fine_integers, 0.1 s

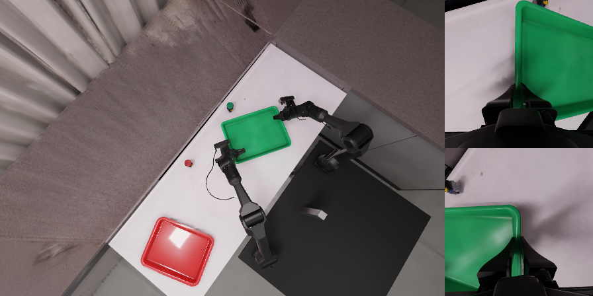R 338 -344 72, 36 6 -93, -56 -78 -26, 11. L 433 -26 72, 14 -39 -91, -54 -80 26, 10. Camera 347 167 1273, 11 -15 -98, -80 -60 0
33832,-34372,7208,-27719,9436,-4818,1110,43251,-2592,7229,26642,-7523,3526,1024

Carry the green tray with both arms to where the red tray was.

34084,-33117,7193,-27822,9064,-4784,0,42924,-1413,7124,26716,-7323,3581,0
